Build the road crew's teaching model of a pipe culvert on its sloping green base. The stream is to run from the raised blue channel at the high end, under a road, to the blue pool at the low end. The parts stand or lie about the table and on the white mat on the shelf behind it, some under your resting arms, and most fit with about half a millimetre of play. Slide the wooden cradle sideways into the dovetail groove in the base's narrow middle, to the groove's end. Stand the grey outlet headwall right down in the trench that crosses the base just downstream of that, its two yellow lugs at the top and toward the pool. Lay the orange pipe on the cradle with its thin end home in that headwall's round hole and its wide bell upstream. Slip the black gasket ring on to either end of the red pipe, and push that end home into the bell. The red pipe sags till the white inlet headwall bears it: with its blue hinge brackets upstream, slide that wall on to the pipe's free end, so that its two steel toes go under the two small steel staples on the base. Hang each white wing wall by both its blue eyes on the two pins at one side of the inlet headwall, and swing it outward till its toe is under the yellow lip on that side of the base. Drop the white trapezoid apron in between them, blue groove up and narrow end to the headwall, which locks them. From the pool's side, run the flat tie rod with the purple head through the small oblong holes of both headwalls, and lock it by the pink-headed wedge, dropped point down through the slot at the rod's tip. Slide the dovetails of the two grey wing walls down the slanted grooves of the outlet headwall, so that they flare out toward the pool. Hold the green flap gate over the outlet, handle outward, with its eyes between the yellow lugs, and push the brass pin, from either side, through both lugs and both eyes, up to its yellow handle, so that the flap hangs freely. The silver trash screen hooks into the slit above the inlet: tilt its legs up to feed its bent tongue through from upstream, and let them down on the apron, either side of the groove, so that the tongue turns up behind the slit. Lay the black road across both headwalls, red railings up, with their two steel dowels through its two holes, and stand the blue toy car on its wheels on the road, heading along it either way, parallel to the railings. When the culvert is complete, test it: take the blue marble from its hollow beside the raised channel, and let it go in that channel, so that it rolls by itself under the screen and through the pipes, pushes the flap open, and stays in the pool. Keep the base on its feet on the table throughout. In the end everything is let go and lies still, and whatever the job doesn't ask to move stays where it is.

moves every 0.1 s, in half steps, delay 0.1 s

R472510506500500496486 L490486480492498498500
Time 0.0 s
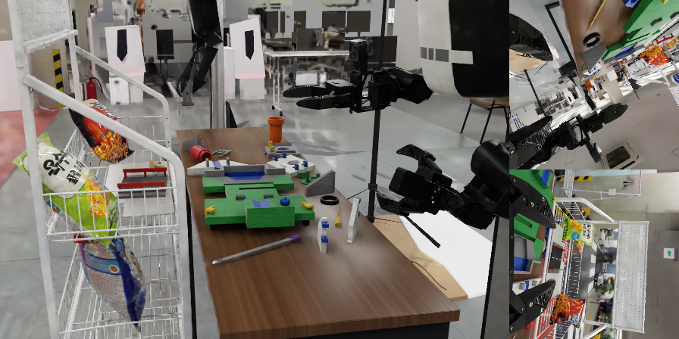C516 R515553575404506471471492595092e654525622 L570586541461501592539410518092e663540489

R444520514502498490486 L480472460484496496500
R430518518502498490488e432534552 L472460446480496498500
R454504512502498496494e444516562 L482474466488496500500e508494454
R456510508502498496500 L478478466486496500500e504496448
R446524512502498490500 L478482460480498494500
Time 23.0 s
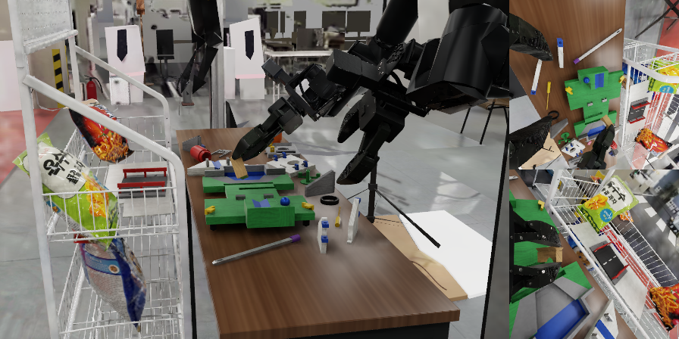C516 R488582547423563487521544587028e580538632 L535570489458577549510451587092e633523430

R506496474524486524490
R506496474524486524490e506510480
R506496474524488524490e506510480
R508500474524488524490
R508500474524486524490
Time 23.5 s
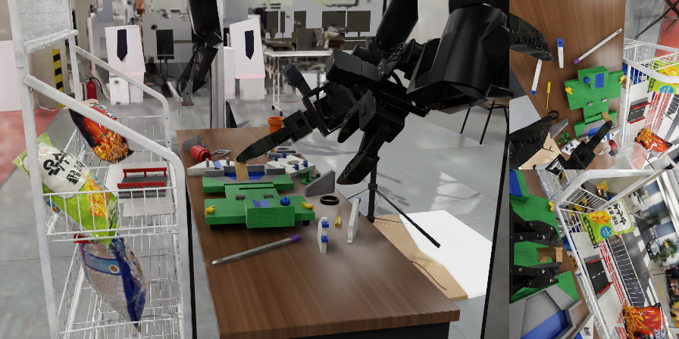C516 R490581541412547490503526596028e581541628 L535570489458577549510451587092e633523430

R504496476522488522490
R502496484514492514490
R500502488508496508490
R498504490506496508490
R498506488506496506490
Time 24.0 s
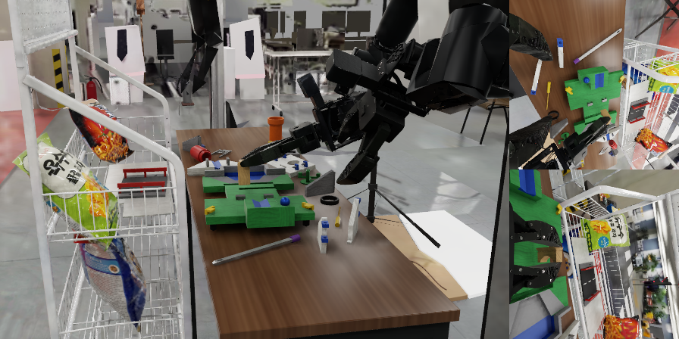C516 R492582537407536489493512599028e580541625 L535570489458577549510451587092e633523430

R498508490506496506490
R498506488506496508490
R498504492
R498498496
R496492498
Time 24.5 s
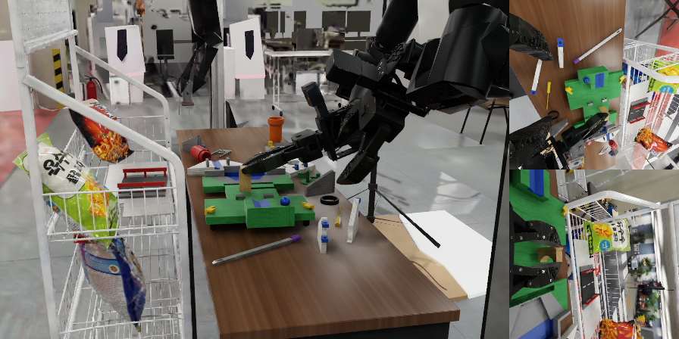C516 R492585536406533488490508599028e580542623 L535570489458577549510451587092e633523430

R496492498
R496492498
R496492498
R496494498
hold
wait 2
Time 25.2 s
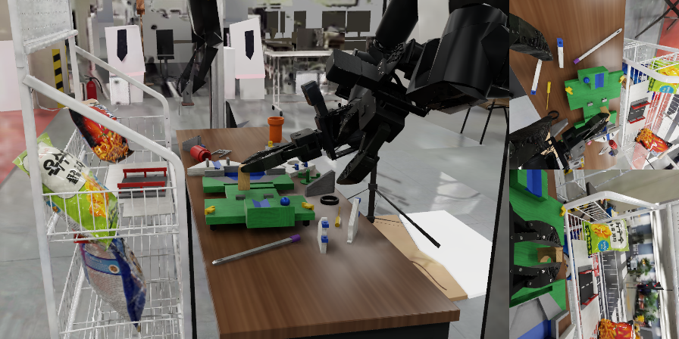C516 R492584535406532488490508599028e580542623 L535570489458577549510451587092e633523430

hold
R500506500
R500512500
R500518500
R502518500
R502514500
R502510500
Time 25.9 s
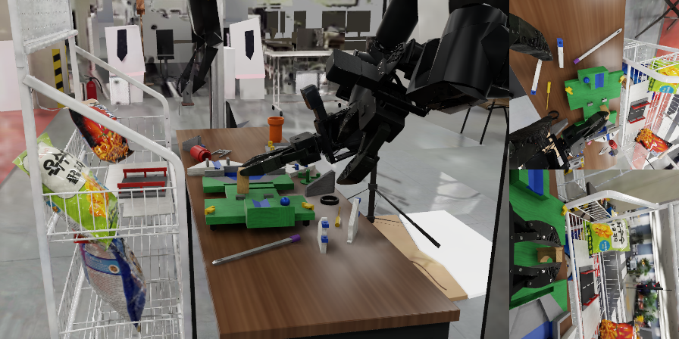C516 R491586535406532487489508599028e580543622 L535570489458577549510451587092e633523430

R504506500
R504504500
R502504500
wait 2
R502502500498500498518
R502502500498498498518
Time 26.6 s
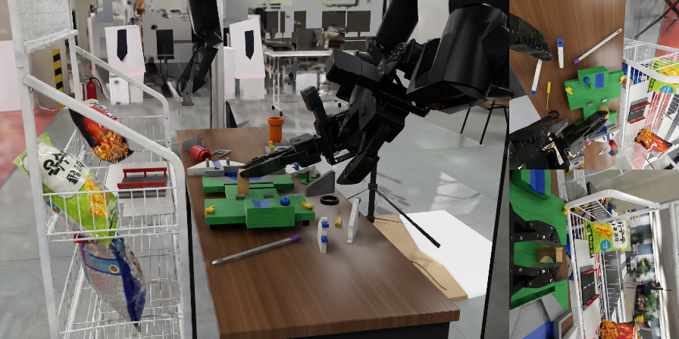C516 R491586535406532487489508599029e581543622 L535570489458577549510451587092e633523430

R502500500500498500516
R498500502500500500507
hold
hold
hold
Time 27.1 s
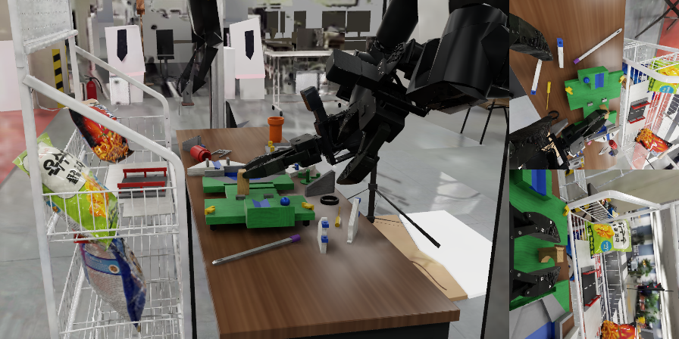C516 R492587535406533487489508599045e581542623 L535570489458577549510451587092e633523430

hold
R510484502
R520470502
R520456502502494498495
R518450500504488496495
R506462502508478492500
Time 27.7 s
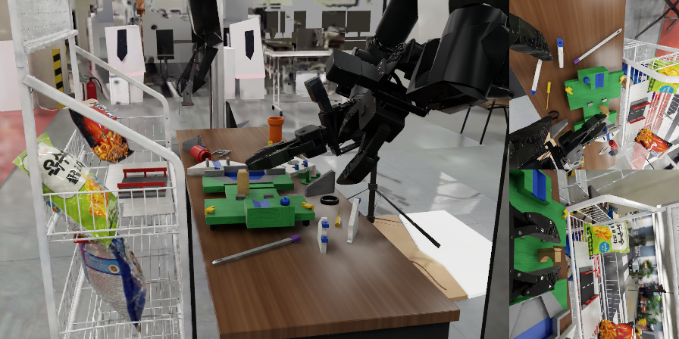C516 R495581536407534485487507599043e580540627 L535570489458577549510451587092e633523430

R498480500510470488500
R492488506512470488500
R494488504512470488500
R494490504512468488500
R492490506512468488500
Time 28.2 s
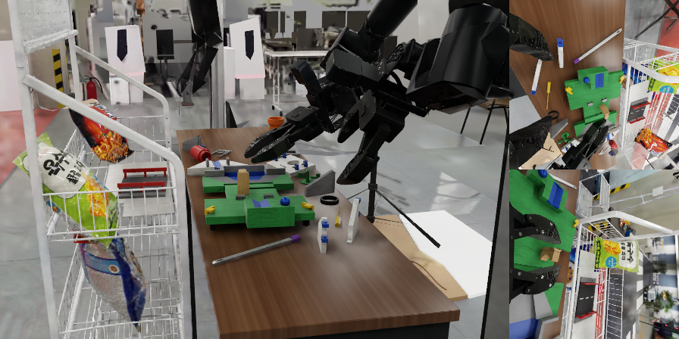C516 R495579537419548466462501592041e572529640 L535570489458577549510451587092e633523430

R492492506512468488500e476454532
R492492506512468488500e476458526
R490494508512470488500
R488492508512470490500
R490494510510468492500
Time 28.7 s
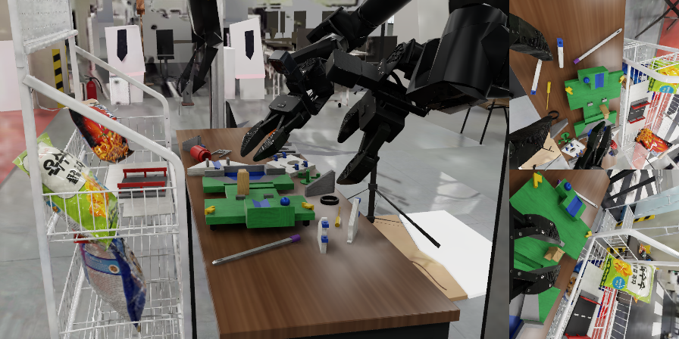C516 R495579537439561450436499577041e565518648 L535570489458577549510451587092e633523430

R488496512508466492500
R488500514504466496500
R488500514500466500500
R492504514494466500500
R490502512490468502500
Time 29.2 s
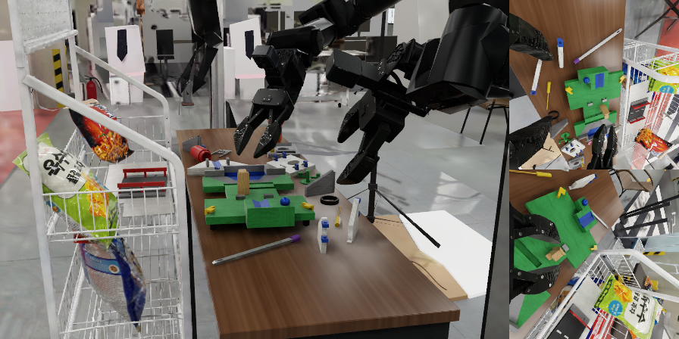C516 R495577538460564434415501552041e561509651 L535570489458577549510451587092e633523430

R492506516490470504500
R494508514490468504500
R492508514490468502500
R490506512490468502500
R492504510490468504500
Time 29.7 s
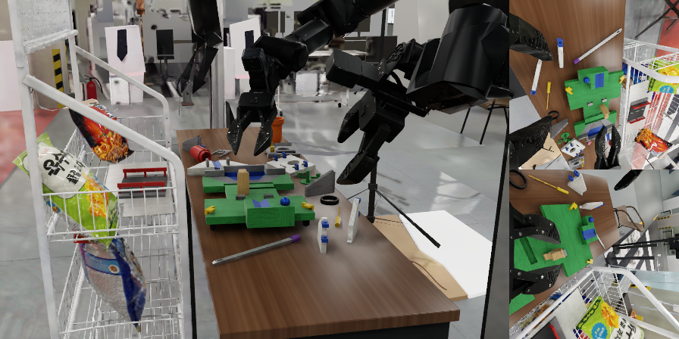C516 R494577540485555418402503520041e559509650 L535570489458577549510451587092e633523430

R490506512490468504500
R490512512490468504500
R488516514490470504500
R490530512494482502500e488536454
R490538510498494500500e496532464
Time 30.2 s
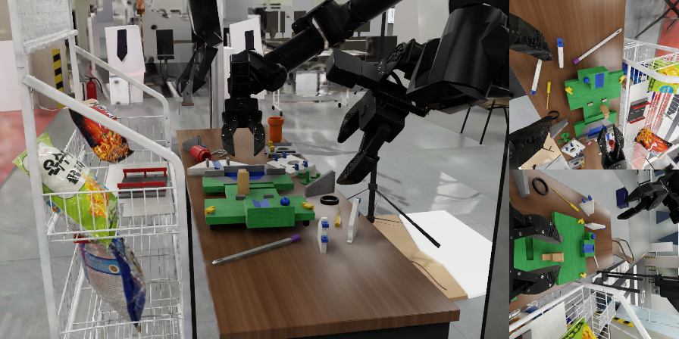C516 R494579541506547412400500493041e555514642 L535570489458577549510451587092e633523430

R496536506498498498500
R496528504
R498522504500498500500
R500520502
R500520502
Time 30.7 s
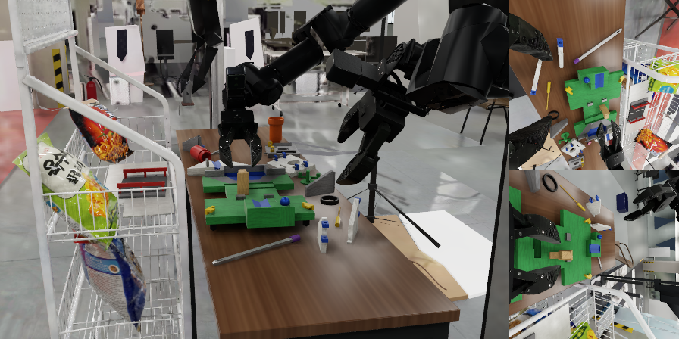C516 R493585542509545411400500490041e554519636 L535570489458577549510451587092e633523430

R502520502500498500500
R504520504
R502516504
R502510502
R502504500
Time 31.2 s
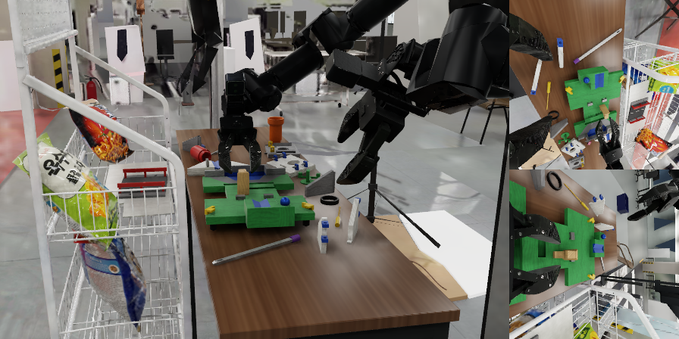C516 R492588542509545411401500490041e554521633 L535570489458577549510451587092e633523430

R504504500
R502504502
R502504502
hold
hold
hold
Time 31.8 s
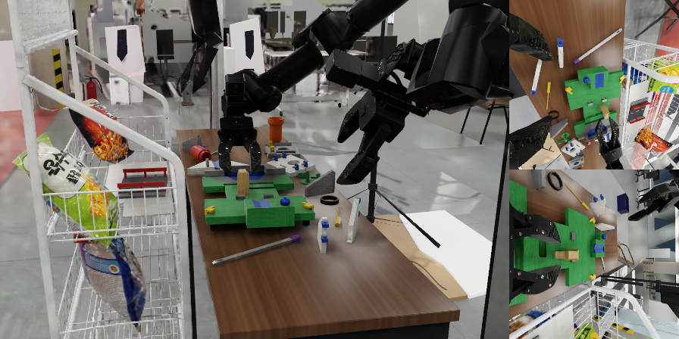C516 R493589542509545411401500489041e554521632 L535570489458577549510451587092e633523430

R502506488
R502510478
R502510476
R498506488
R496504492
R496506490
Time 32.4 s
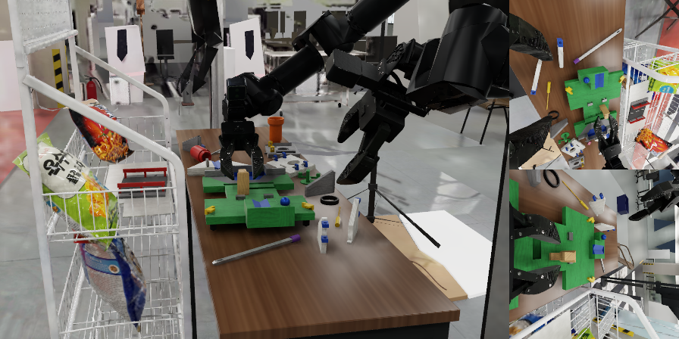C516 R494591538510545411401500489041e553522630 L535570489458577549510451587092e633523430

R496506486
R496506486
R496504488
R496504492
R496500496500502500460
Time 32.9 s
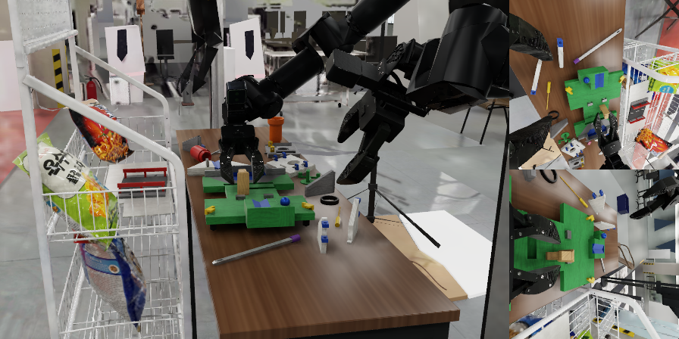C516 R494592535510545411401500489041e553523627 L535570489458577549510451587092e633523430

R496498498500502500460
R498498500500500500469
R496498502500500500486
R496498502500502500486
R498498500500502500486
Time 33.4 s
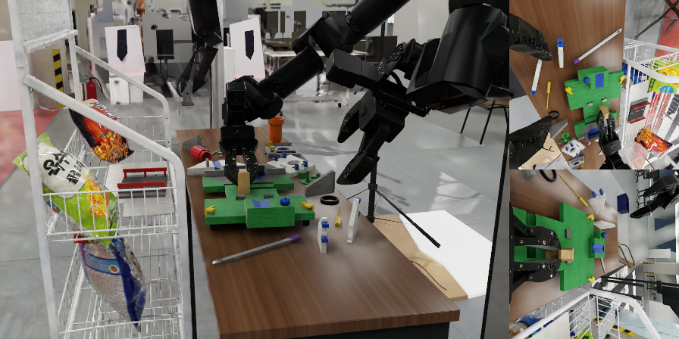C516 R493593535510545411401500489015e553523627 L535570489458577549510451587092e633523430

hold
hold
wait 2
R502470502502498504490
R504438502504496508490
R508444500510492520490
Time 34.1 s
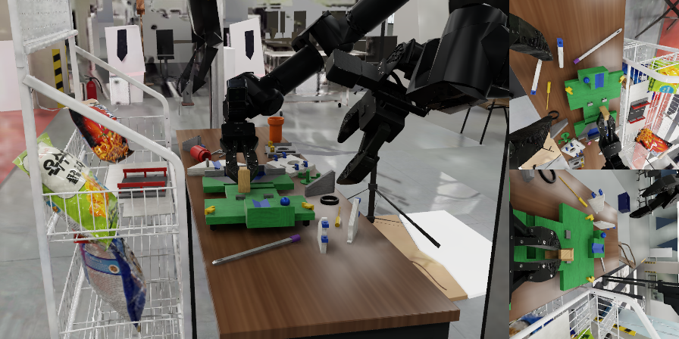C516 R494590536509547412401499490015e553521630 L535570489458577549510451587092e633523430

R516470496516488528490
R522492500518484528490
R520494502518484528490
R516496502518486530490
R518496502518488530490
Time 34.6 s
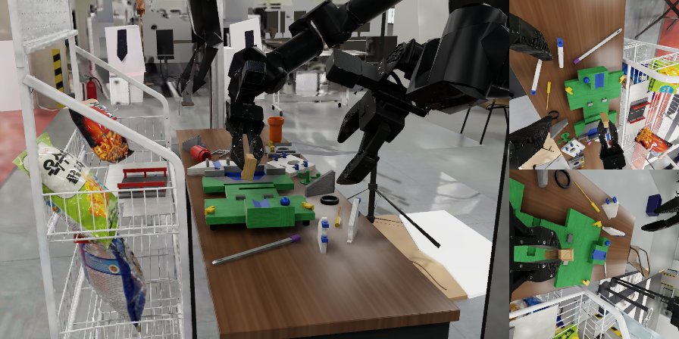C516 R496585537504561421405478478015e554514640 L535570489458577549510451587092e633523430

R520496502518488530490
R520496502518486530490
R520496502518486528490
R518496502518486528490
R518496502518486530490
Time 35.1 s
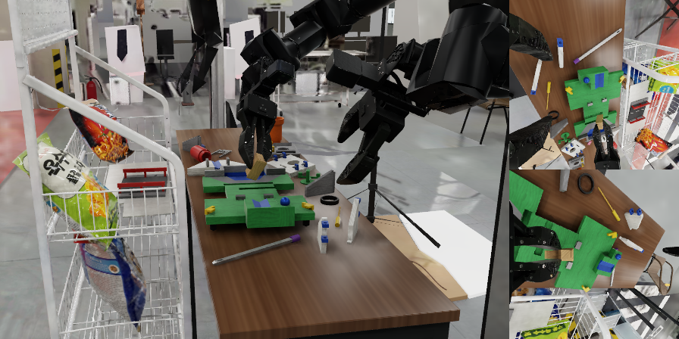C516 R500585540494573432416459463015e555508646 L535570489458577549510451587092e633523430

R520496502518486530490
R520496502518486528490
R520496502518486528490e508500508
R520496502518486528490e508504506
R522498502520486526490
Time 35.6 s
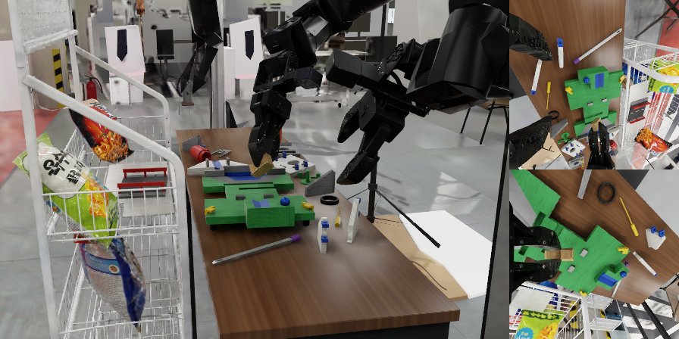C516 R503585542480581444435447446015e556506649 L535570489458577549510451587092e633523430

R522498504522484524490
R522498504522482522490
R522498502522480520490
R522498502524478518490
R522498502524478516490
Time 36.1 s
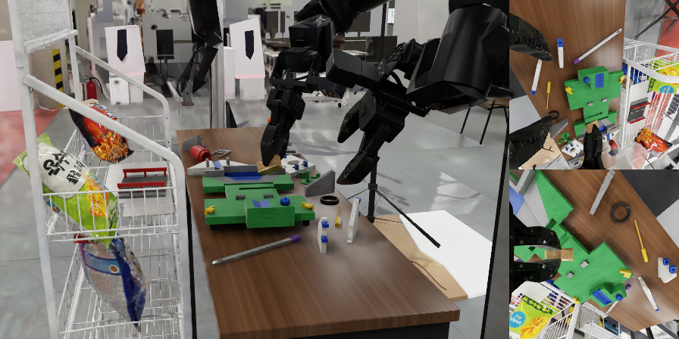C516 R507585544470586458456448427015e555506649 L535570489458577549510451587092e633523430

R520498502524478516490
R522498502524476514490
R522498502524476514490
R518496504526478516490
R520498502526478516490
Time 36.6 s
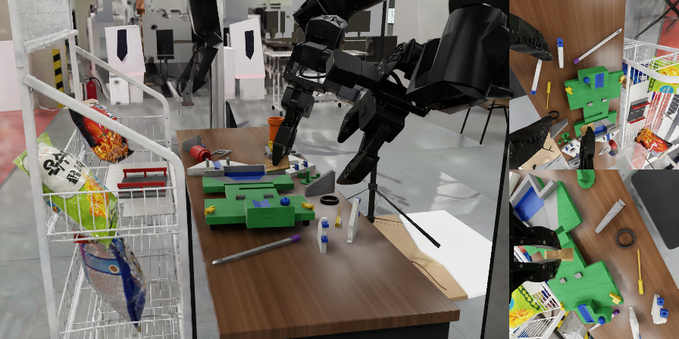C516 R511585546464589472478463410015e552505645 L535570489458577549510451587092e633523430

R520498502524476516490
R520500504524476516490
R520500504526478516490e492512482
R520500504526478514490e492514480
R518520502520480512490
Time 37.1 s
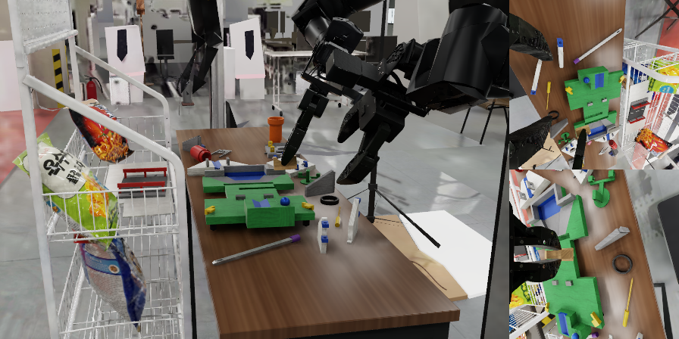C516 R516585548456588485501484401015e549506641 L535570489458577549510451587092e633523430

R514532502516484512490
R512532506514490506490
R506528502506496502490
R498522500
R502522500
